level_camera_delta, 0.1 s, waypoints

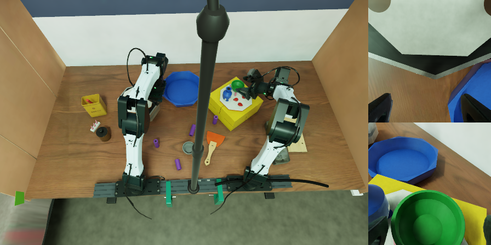R 283 818 650, -75 43 50, 55 -2 84, 82. L -135 847 588, -8 100 1, 16 0 99, 62. Camera 992, 0 88 47, 100 0 0

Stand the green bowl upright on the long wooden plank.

R487516499496499500501 L499501500500501500499
